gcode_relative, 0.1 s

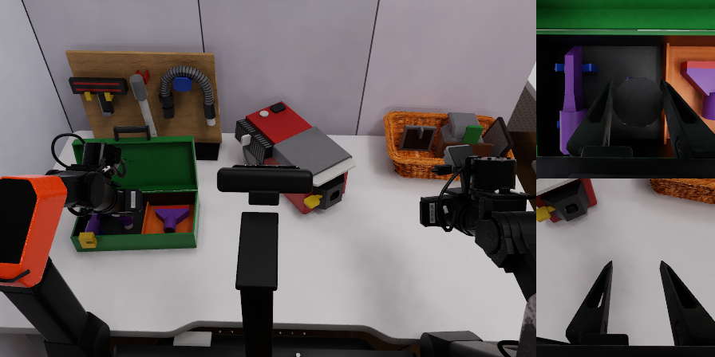R 200 -310 212, 81 13 -57, 16 -99 0, 42. L 300 322 70, 59 3 -81, 6 -100 1, 40. Camera -385 -19 859, 70 2 -71, 3 -100 0

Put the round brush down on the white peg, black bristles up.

T1 G91 G1 X0.0 Y0.0 Z0.0 A0.0 B0.0 C0.0 S42.9
T2 G91 G1 X-0.6 Y0.4 Z-2.9 A0.0 B0.0 C0.0 S26.6
